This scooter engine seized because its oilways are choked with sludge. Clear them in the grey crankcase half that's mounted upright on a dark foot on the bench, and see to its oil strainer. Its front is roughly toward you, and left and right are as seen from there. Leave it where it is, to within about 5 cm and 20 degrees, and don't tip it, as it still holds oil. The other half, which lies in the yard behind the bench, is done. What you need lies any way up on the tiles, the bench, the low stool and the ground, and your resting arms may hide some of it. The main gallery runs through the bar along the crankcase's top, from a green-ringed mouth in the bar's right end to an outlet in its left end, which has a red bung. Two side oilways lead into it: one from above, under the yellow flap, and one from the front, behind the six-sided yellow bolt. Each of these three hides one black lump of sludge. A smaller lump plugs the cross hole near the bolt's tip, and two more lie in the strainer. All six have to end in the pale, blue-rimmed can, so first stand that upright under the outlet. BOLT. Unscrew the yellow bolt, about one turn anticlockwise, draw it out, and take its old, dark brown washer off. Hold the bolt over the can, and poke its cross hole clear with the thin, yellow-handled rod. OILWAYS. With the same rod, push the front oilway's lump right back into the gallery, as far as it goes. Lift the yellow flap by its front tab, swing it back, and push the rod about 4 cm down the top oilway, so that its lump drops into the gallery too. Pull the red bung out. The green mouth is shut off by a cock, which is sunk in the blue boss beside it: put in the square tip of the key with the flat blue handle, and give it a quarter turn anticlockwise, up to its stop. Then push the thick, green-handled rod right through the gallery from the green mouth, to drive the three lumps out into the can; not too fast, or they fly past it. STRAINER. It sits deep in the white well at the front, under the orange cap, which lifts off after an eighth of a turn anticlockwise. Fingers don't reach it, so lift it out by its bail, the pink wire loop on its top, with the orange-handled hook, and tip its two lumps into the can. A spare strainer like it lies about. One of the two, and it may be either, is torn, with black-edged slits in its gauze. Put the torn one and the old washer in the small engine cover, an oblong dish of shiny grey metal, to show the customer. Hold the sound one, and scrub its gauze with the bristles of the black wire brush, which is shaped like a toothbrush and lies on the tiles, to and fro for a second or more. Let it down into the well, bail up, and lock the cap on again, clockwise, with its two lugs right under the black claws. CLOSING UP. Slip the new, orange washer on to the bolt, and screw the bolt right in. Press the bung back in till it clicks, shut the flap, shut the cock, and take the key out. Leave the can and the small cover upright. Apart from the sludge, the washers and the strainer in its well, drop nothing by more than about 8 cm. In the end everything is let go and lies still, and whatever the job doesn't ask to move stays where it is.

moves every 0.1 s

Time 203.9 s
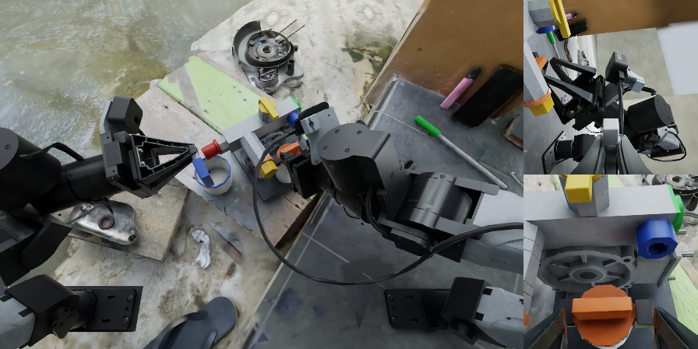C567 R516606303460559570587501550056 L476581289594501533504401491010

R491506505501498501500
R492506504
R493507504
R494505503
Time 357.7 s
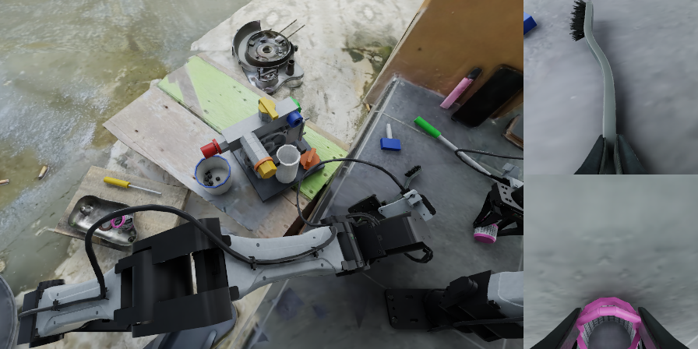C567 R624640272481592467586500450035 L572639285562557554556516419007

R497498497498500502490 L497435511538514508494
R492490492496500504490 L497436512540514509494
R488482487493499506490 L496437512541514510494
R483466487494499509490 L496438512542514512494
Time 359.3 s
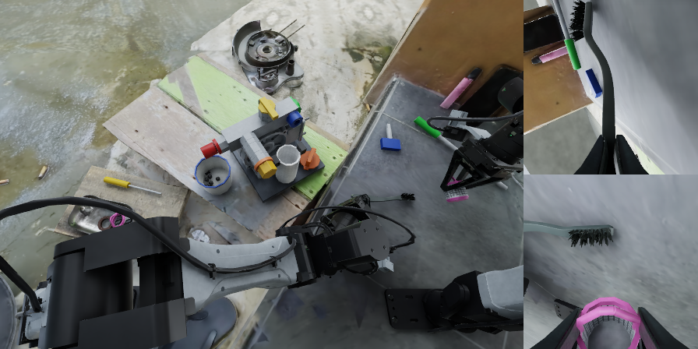C567 R594620290467588466591540515035 L556629286563541566453588491007

R469503519506480511490 L498469502513500503494
R477507510503487508490 L499471502509498500494
R485508506501493505490 L499472502507497499494
R492506505502497504490 L499473502506497498494
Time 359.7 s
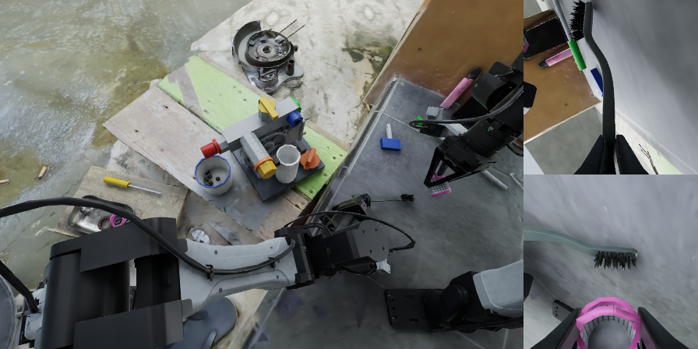C567 R588621292467587463586544527035 L556629286564539566449586497007

R494505504501498503490 L499473503505497498494
R494504503501498503490 L499474503504497497494
R495503502500498503490 L500476503503497496494
R495503502500499503490 L502478503502498494494
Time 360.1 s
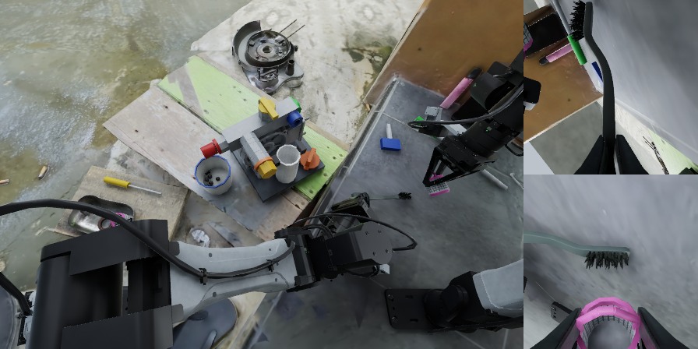C567 R588622292467587464586544528035 L554626286561539569446584499007

R495503502500499503490 L504482502501499493494
R495502502500499503490 L505486501500499494494
R496501501 L505490500500500495494
R498500501 L505492500500500495494
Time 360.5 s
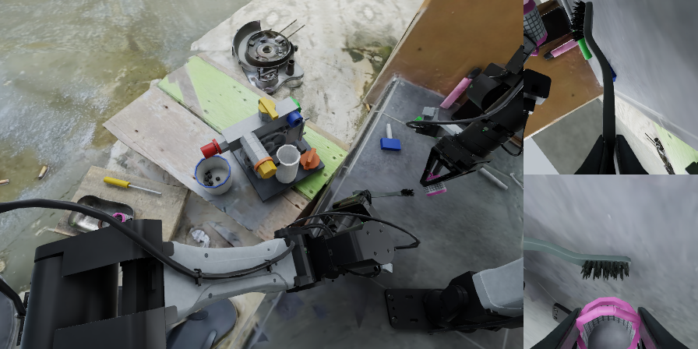C567 R587622293466587463584545528035 L554624287561538570448585500007

L505493500500500495494
L504494500500500496494
L503497500
L502499500
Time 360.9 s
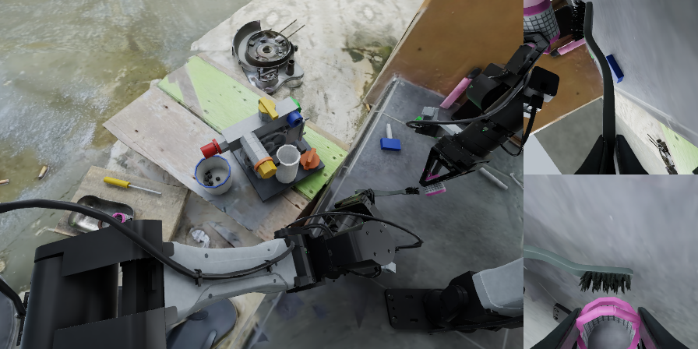C567 R586622293465586463584546529035 L555622287562535570451587500007

hold
hold
hold
hold
hold
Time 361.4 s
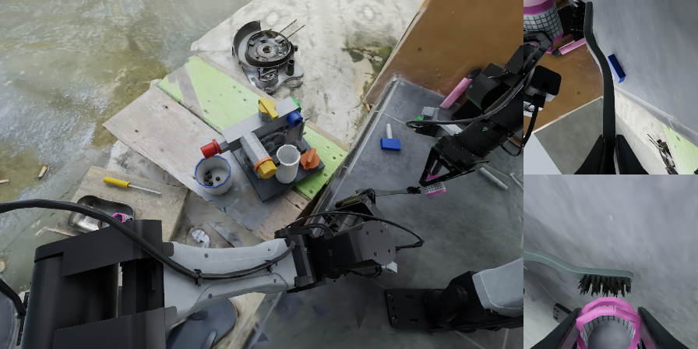C567 R586622293465586463584546529035 L556622287562534570452588500007

hold
L500502500
L500502500
L501501500
L502498500
L503496500
L504496499
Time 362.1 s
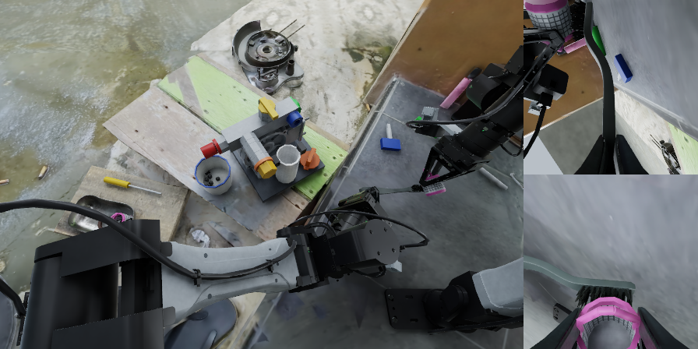C567 R586622293465586463584546529035 L557619287563533570453588500007

L504496499499500503494
L505495499499500503494
L505494498
L505494498
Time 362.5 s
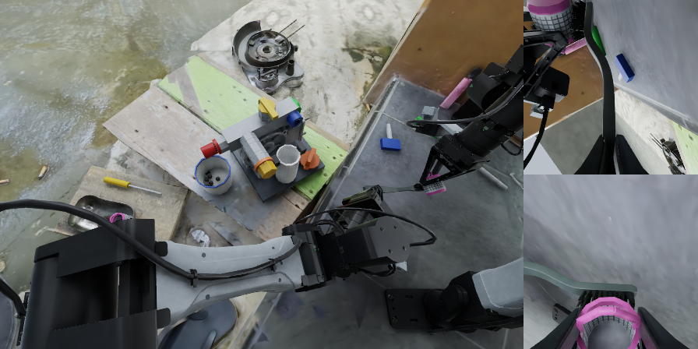C567 R586622293465587464584546529035 L558618287562536570450587500007

L505495498
L504495498
L504495498
L504495498
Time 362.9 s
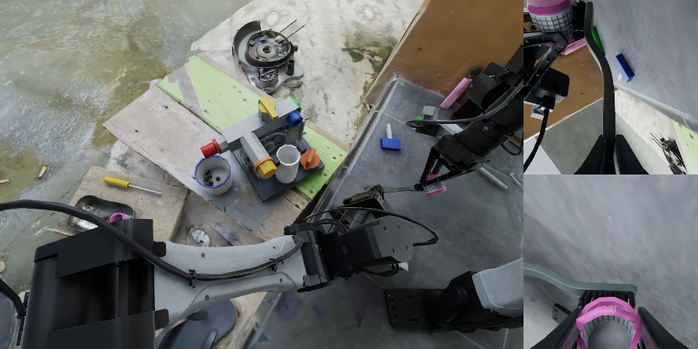C567 R586622293465587464584546529035 L558618287561536570449586500007

L507496498
L509497499
L511499499
L513500499500501497494
